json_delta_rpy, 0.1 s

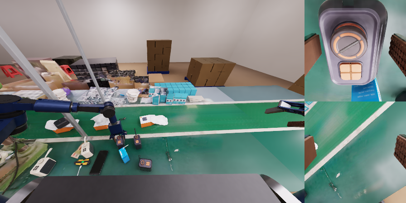R 248 -512 493, 57 -3 -82, -53 -78 -34, 75. L 379 262 78, -17 -5 -98, 28 -96 0, 67. Base. Camera 19 1 760, 79 -1 -62, -1 -100 0

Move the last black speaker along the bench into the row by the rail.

{"left": {"position": {"x": 0.1, "y": 0.3, "z": 6.3}, "rotation": {"roll": 0.0, "pitch": 0.0, "yaw": -0.1}, "grip": 0.91}}
